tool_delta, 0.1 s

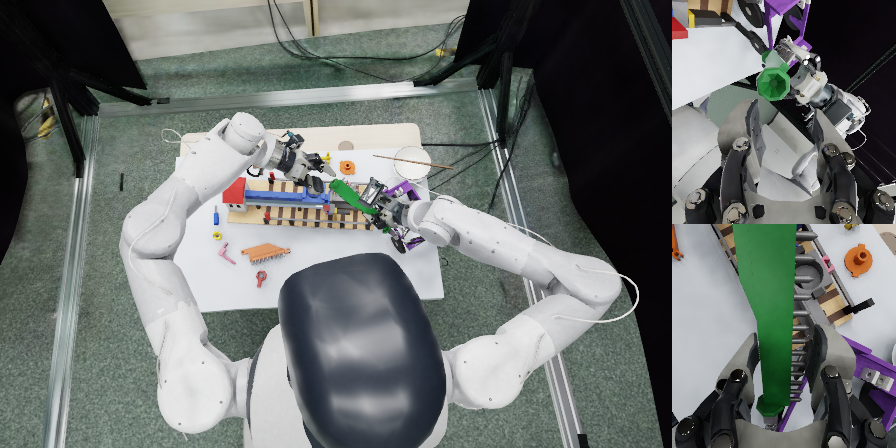R 98 1098 434, -61 69 39, 53 -2 85, 43. L -18 999 475, 81 56 -15, 57 -71 42, 43. Camera 1235, 0 94 34, 100 0 0

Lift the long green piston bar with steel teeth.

R500500500500500500457 L485501475497509504484
